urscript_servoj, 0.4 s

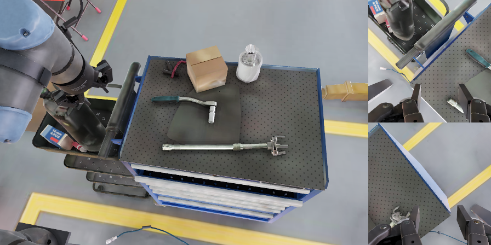R joints -42 -70 -121 -71 75 85, 398 -332 309, 28 -8 -96, -61 -78 -11, 48. L joints -99 -72 -123 -61 100 -55, 389 328 304, 27 13 -96, 71 -69 11, 48. Camera 75 2 816, 45 16 -88, 18 -98 -9
servoj([-0.7384, -1.2245, -2.1200, -1.2306, 1.3105, 1.4793]) # right
rq_move(115) # right
servoj([-1.7200, -1.2517, -2.1452, -1.0670, 1.7414, -0.9514]) # left
rq_move(114) # left

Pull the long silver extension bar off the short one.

servoj([-0.6751, -1.5073, -2.0853, -1.0745, 1.3952, 1.8617]) # right
rq_move(114) # right
servoj([-1.9224, -1.5289, -2.1001, -0.9786, 1.7239, -1.5253]) # left
rq_move(115) # left
